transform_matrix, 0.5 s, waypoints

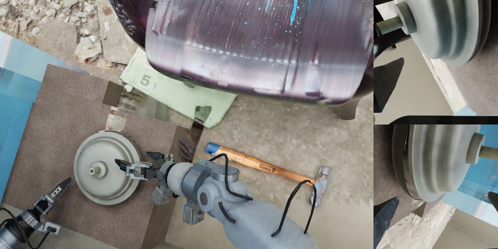R 313 208 78, 27 87 -40, -21 46 86, 101. L 249 380 70, 73 -55 -41, -11 50 -86, 101. Camera 304 -200 1071, 9 26 -96, 2 -97 -26
right matrix: -0.940 -0.208 0.272 0.313 0.150 0.463 0.873 0.208 -0.307 0.862 -0.404 0.078; gripper: 0.101
left matrix: -0.678 -0.111 0.726 0.249 -0.671 0.495 -0.551 0.380 -0.299 -0.862 -0.410 0.070; gripper: 0.101

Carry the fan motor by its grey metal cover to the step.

right matrix: -0.945 -0.193 0.265 0.302 0.137 0.505 0.853 0.191 -0.298 0.842 -0.450 0.096
left matrix: -0.694 -0.132 0.707 0.232 -0.655 0.521 -0.546 0.397 -0.297 -0.843 -0.449 0.096
